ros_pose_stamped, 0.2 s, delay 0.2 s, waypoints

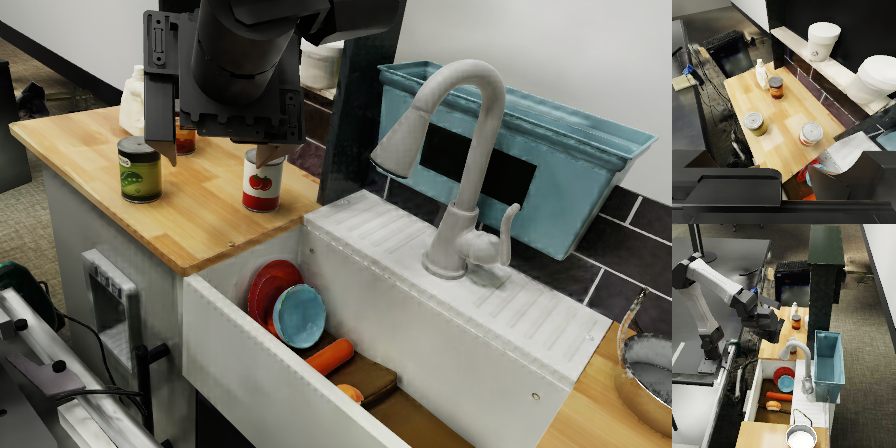R 241 23 239, 38 65 -65, 85 -52 -3, 73. Camera -26 -315 442, 69 50 -52, 65 -74 15
pose: {position: {x: 0.2410, y: 0.0231, z: 0.2389}, orientation: {x: -0.797, y: -0.438, z: -0.357, w: 0.214}}
gripper: {position: 0.0728}

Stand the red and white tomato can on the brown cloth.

pose: {position: {x: 0.2447, y: 0.0233, z: 0.2415}, orientation: {x: -0.842, y: -0.345, z: -0.381, w: 0.166}}
gripper: {position: 0.0702}
